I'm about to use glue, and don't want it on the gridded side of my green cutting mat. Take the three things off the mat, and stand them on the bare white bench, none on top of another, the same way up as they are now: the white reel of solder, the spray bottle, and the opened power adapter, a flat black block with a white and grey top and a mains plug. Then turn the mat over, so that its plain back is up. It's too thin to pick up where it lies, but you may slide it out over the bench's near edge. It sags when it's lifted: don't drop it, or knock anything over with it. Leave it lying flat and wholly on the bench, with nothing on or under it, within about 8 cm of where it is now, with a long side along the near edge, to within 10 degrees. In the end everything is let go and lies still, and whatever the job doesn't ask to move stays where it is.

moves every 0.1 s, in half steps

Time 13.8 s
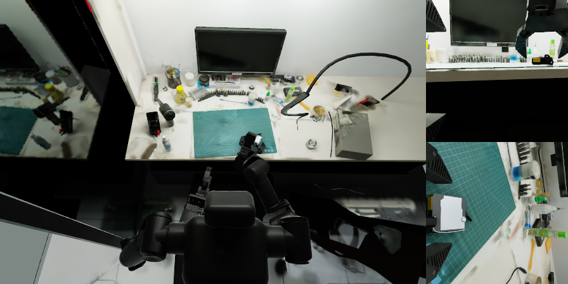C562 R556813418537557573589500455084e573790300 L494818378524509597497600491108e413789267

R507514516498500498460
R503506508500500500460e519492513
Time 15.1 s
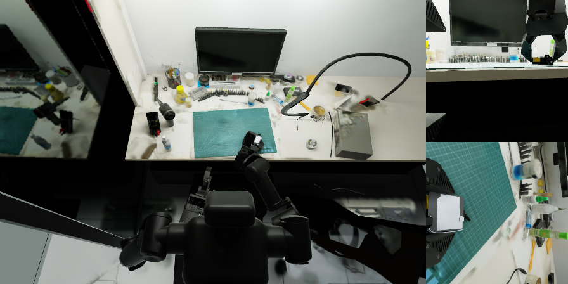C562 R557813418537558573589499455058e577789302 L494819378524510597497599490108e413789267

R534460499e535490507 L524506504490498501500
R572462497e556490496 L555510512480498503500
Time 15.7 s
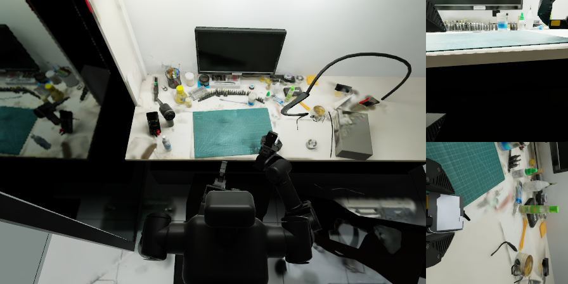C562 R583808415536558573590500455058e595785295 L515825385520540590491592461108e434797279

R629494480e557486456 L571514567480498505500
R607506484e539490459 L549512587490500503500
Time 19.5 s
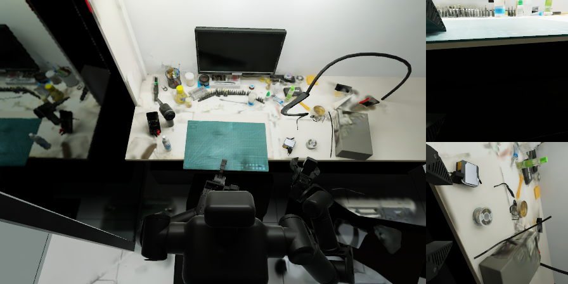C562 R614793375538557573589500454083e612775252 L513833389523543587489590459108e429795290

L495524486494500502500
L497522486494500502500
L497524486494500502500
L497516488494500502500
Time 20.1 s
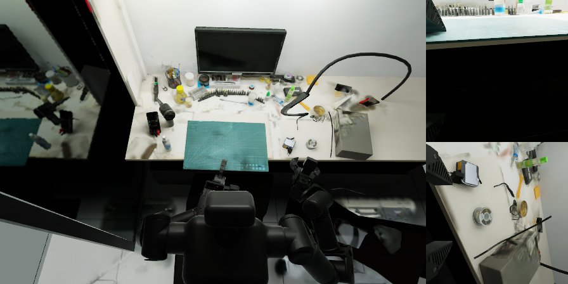C562 R614793375538557573589500454083e612775252 L513833389522543588489590458108e429795290

L501472492516490497500
L507460489530484496500
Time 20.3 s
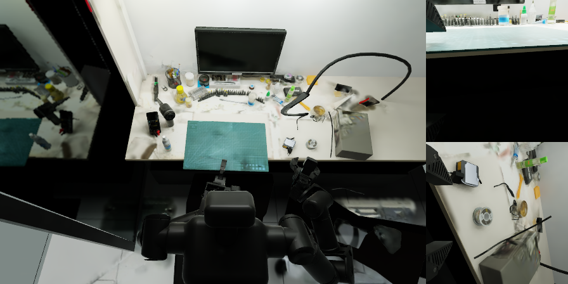C562 R614793375538557573589500454083e612775252 L513828389518535592492594466108e432796288

L509460487540480495500
L509468483540480495460
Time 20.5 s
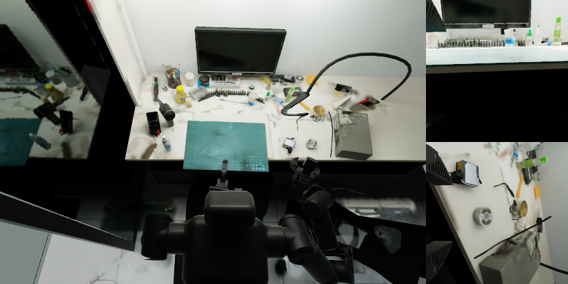C562 R614793375538557573589500454083e612775252 L514822388512519598496598482106e438797284

L507470483538480495460
L503480488526484496460
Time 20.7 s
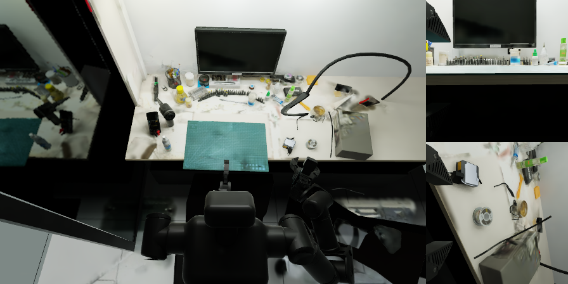C562 R614793375538557573589500454083e612775252 L515818387506505600499600495079e444798280

L501494492514488497460
L496498498506494500460
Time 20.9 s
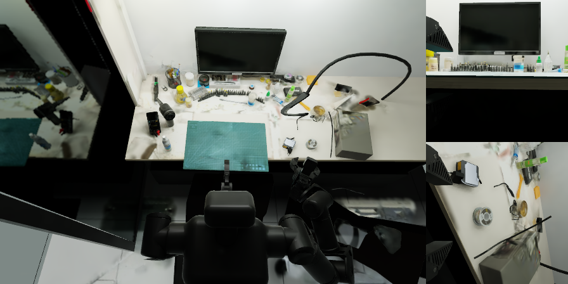C562 R614793375538557573589500454083e612775252 L515817386502501600500600499055e448799279

L498504498500498500460e500500504
L496504498500500502460
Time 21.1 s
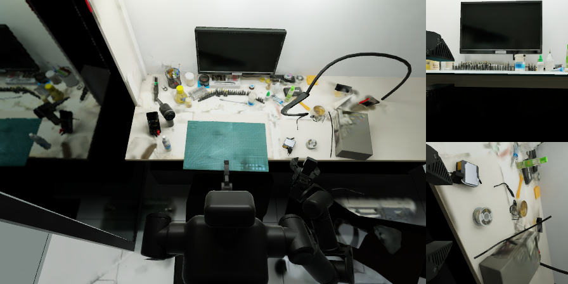C562 R614793375538557573589500454083e612775252 L515818386502501600500600499028e448799279

L500500498502500502466
L498502500500500500479
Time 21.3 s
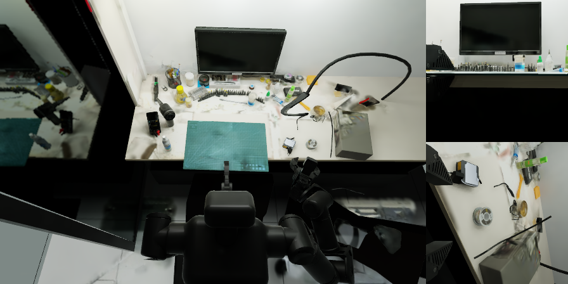C562 R614793375538557573589500454083e612775252 L515818386502500600500600500005e448799279

L498502500500500500493
L500498500
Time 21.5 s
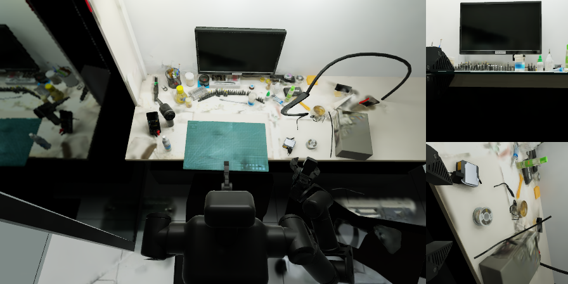C562 R614793375538557573589500454083e612775252 L515818386502501600500600499002e448799279

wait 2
L500488502
L500478504
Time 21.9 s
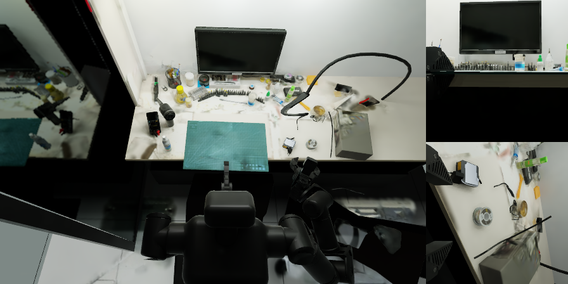C562 R614793375538557573589500454083e612775252 L515817386502501600500600499002e448799280

L499452512
L497428518
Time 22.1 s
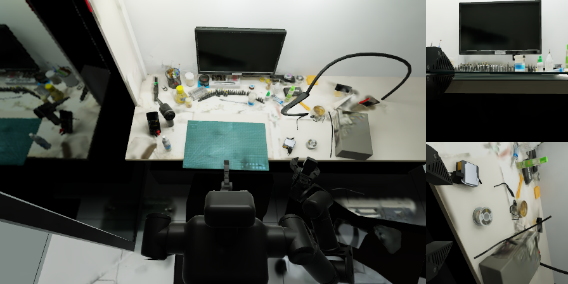C562 R614793375538557573589500454083e612775252 L515813387502502600499600498002e447798282

L496398528504502496498
L497384536
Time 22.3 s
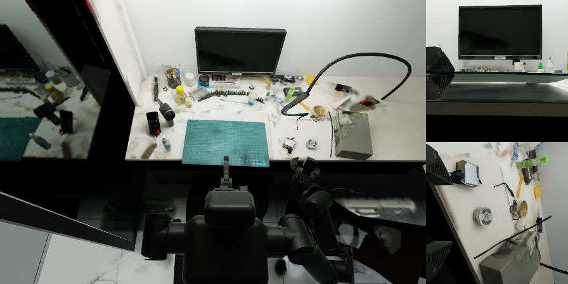C562 R614793375538557573589500454083e612775252 L514804390502503600500600497002e445798286

L493370543505502492498
L491366543505502488498
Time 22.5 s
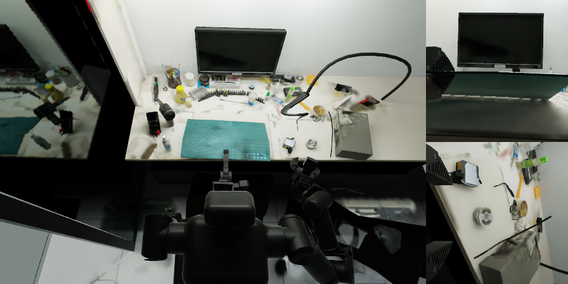C562 R614793375538557573589500454083e612775252 L513792394503503600503600497002e443797291

L491362541504502476498e501492538
L493358539503504464498e512492533
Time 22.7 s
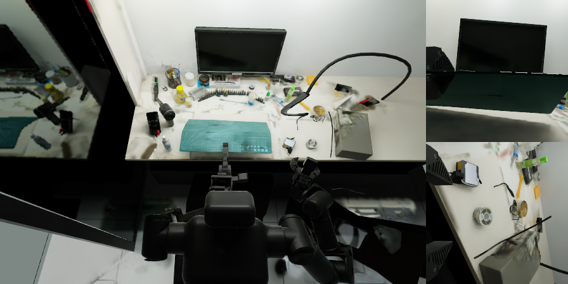C562 R614793375538557573589500454083e612775252 L513780398505503600512599496002e444796295

L494366531502504446498
L496370524501502434498
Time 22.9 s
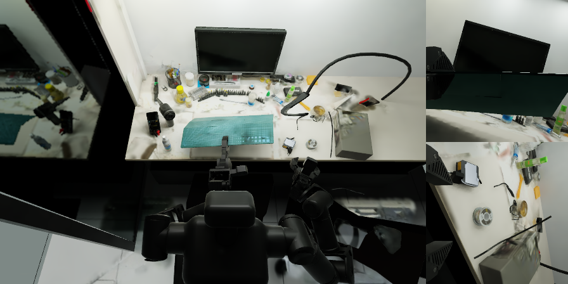C562 R614793375538557573589500454083e612775252 L513769401507503600532594495002e446796297

L497386514499502428498
L497398510498502424498
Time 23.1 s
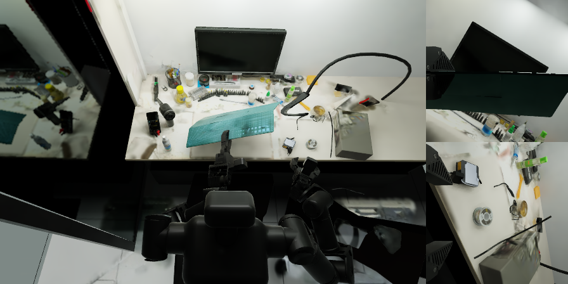C562 R614793375538557573589500454083e612775252 L514758402509503600556582493002e452796296

L492426505498500422498
L494446502496498422498e531502482
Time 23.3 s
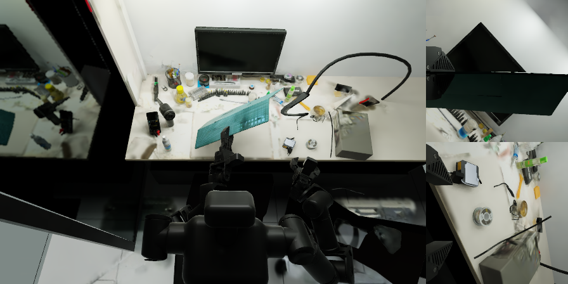C562 R614793375538557573589500454083e612775252 L514753402510502599577563491002e457796293

L490468501494498422498e502502494
L492466501496498420498
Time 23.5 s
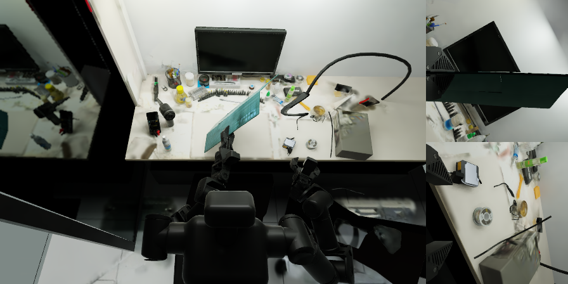C562 R614793375538557573589500454083e612775252 L515751402511502599590542489002e458796292

L490472499496498414498
L486484501493496412498
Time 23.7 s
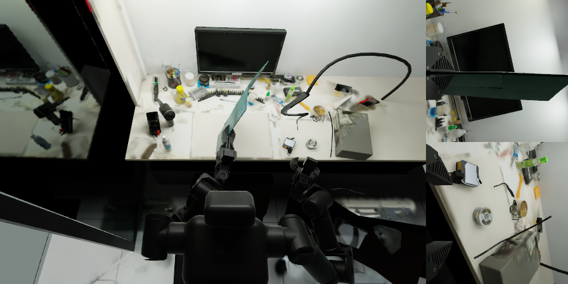C562 R614793375538557573589500454083e612775252 L515749402512501599598515488002e457797289

L482488503493494412498
L486496507492496420498e489504481
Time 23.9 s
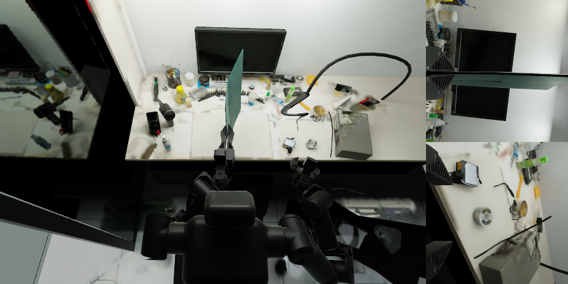C562 R614793375538557573589500454083e612775252 L514749402511500599598482490002e456797286

L494506506492498422498e491502491
L497510508494498424498
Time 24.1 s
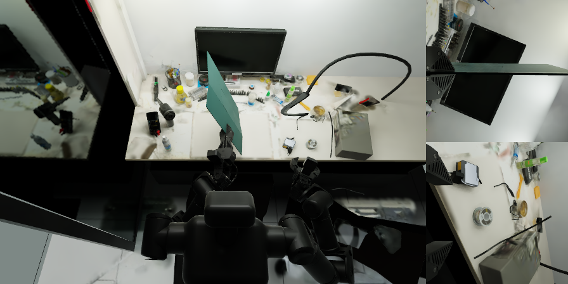C562 R614793375538557573589500454083e612775252 L513749403510500600589455492002e455798285

L501522514495498426498
L505532518493498426498e501498520
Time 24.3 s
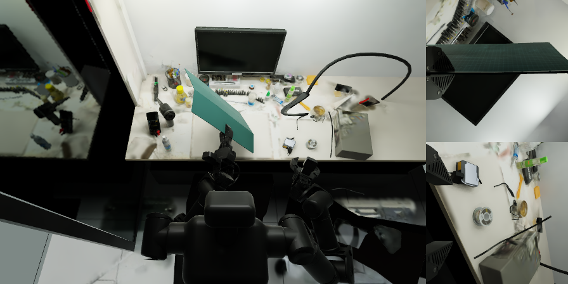C562 R614793375538557573589500454083e612775252 L513753405509501600573431494002e456798285

L504548530495498426498e499494540
L505556538497496426498
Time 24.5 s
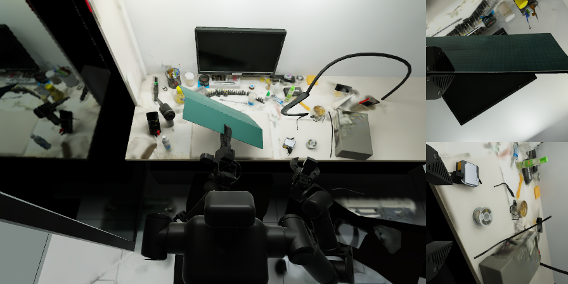C562 R614793375538557573589500454083e612775252 L512759408507502600550413498002e456797289

L503574542493494432498
L505580542491494436498e509482570
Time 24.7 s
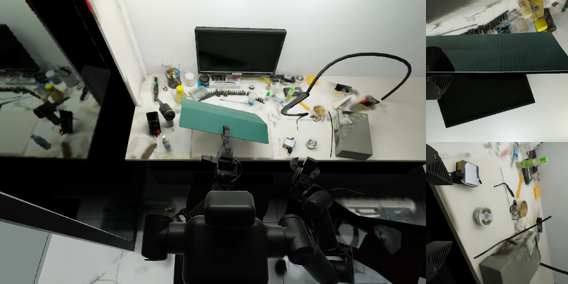C562 R614793375538557573589500454083e612775252 L512769412506505600525403504002e458796294

L504588530490494451498e504484558
L503588516491494465498
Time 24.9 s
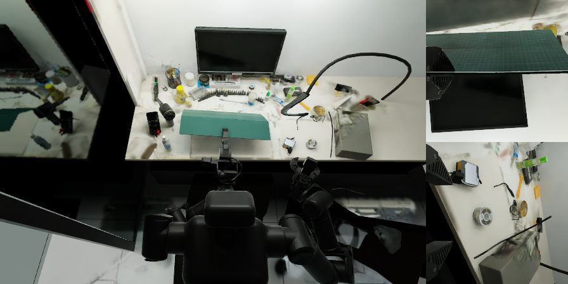C562 R614793375538557573589500454083e612775252 L512780415504509600508401509002e458794298

L504594496488496479498
L503598480487498491498
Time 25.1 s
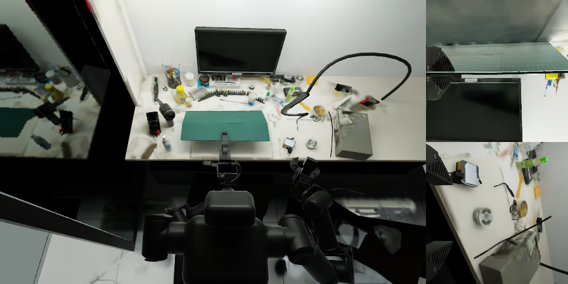C562 R614793375538557573589500454083e612775252 L512790414503514599502401514002e459794298

L504596472486500497498
L502594470482498499498e497504486
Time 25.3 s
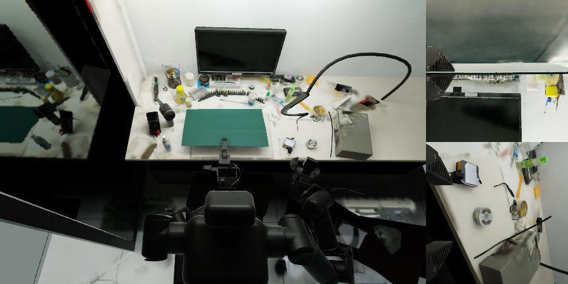C562 R614793375538557573589500454083e612775252 L512802411503521598500402521002e459795295

L502568478486498501498e498500500
L503548486492500503498
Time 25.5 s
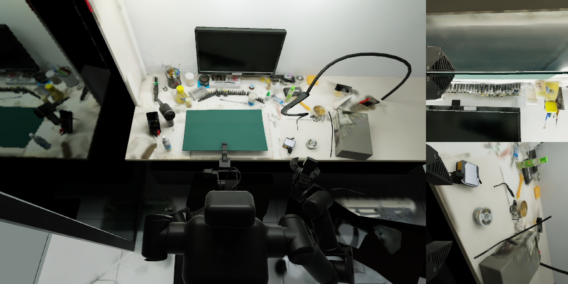C562 R614793375538557573589500454083e612775252 L512809409502526597501403526002e459795295

L502526494496500500514
L502516494498500500511
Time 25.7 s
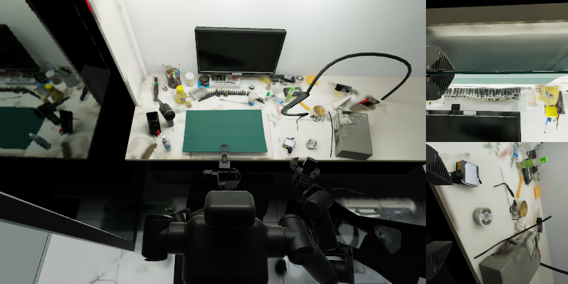C562 R614793375538557573589500454083e612775252 L512811408502527596501404527007e459795295

L502506498498500500509e495496514
Le495496516
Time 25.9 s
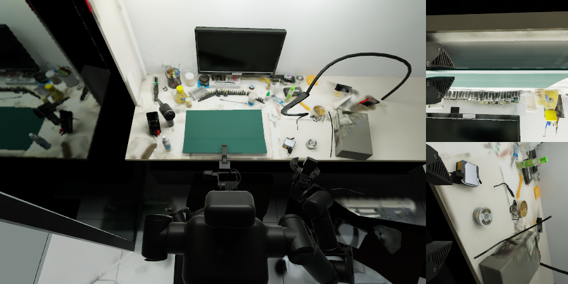C562 R614793375538557573589500454083e612775252 L512812408502528596501404528012e459795295

L504492504
L502496502
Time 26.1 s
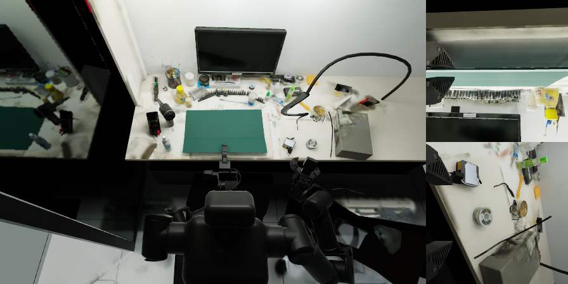C562 R614793375538557573589500454083e612775252 L512812408502528596501404528013e458795296

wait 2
L501498490
L501498480
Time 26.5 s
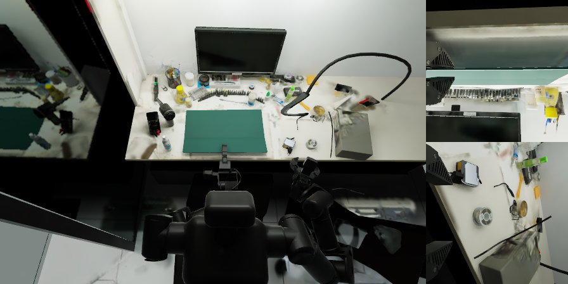C562 R614793375538557573589500454083e612775252 L512811407502527596501404527013e458795296

L501502456
L500504440
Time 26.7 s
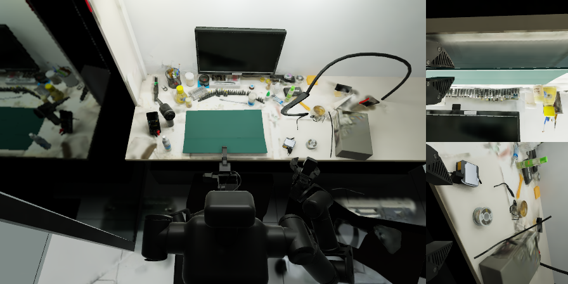C562 R614793375538557573589500454083e612775252 L512811403502527596501404527013e457796293

L503508426
L500508418
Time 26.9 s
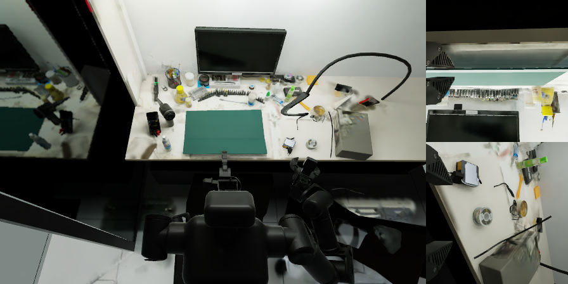C562 R614793375538557573589500454083e612775252 L512811395502526596501404526013e456797289

L494506414498502498532
L488504417498500498532
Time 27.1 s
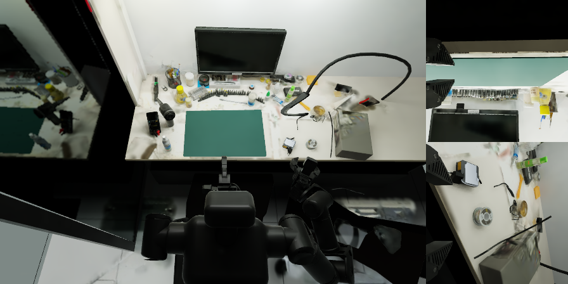C562 R614793375538557573589500454083e612775252 L510810387502526597501403526029e454798285

L487504437498500500523
L493504456498502500508e490504453
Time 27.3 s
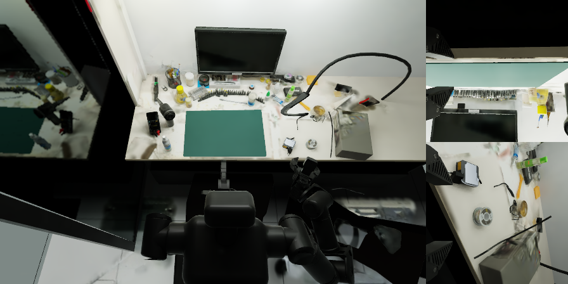C562 R614793375538557573589500454083e612775252 L510810381503526597501403526043e452798281

L493504480e495502466
L495510490
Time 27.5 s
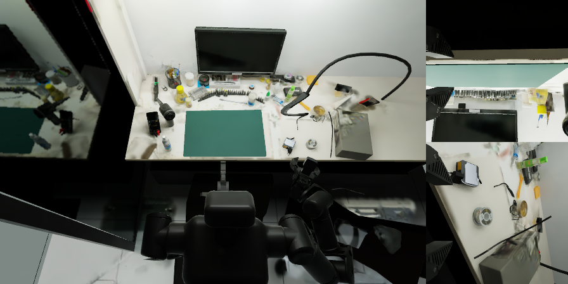C562 R614793375538557573589500454083e612775252 L509810380503526596501403526044e452799278

L498504498
L500504498
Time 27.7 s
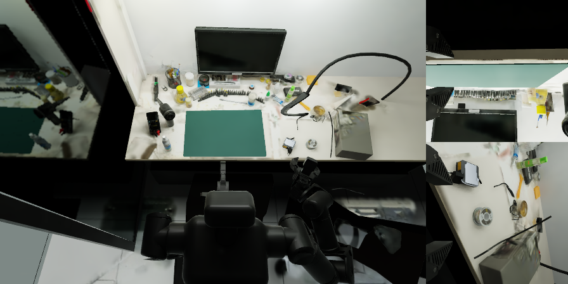C562 R614793375538557573589500454083e612775252 L509810380503526596501403526044e452799278

hold
L500504498
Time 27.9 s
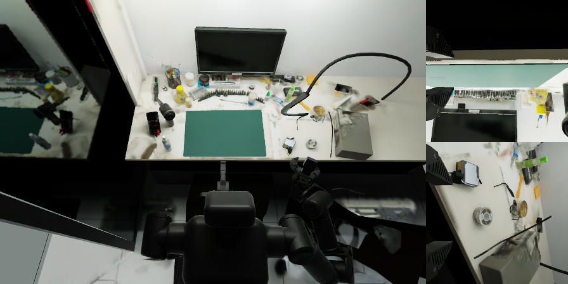C562 R614793375538557573589500454083e612775252 L509810379503526596501404526044e452799277

hold
hold
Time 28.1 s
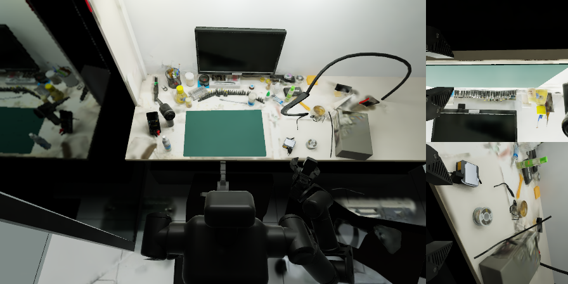C562 R614793375538557573589500454083e612775252 L509810379503526596501404526044e452799277

hold
hold
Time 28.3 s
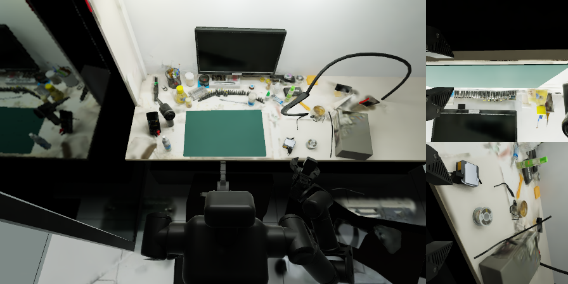C562 R614793375538557573589500454083e612775252 L509810379503527596501404526044e452799277

hold
hold
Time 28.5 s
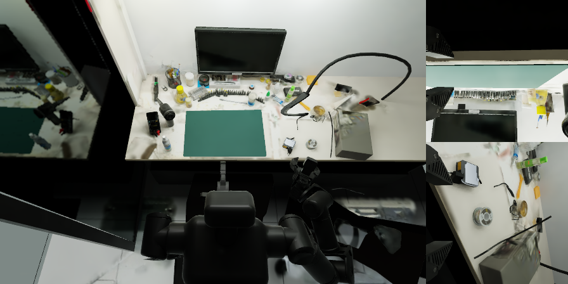C562 R614793375538557573589500454083e612775252 L509810379503527596501404527044e452799277

hold
hold
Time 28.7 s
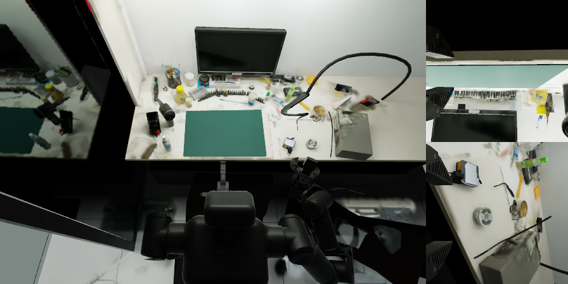C562 R614793375538557573589500454083e612775252 L509810379503527596501404527044e452799277

done
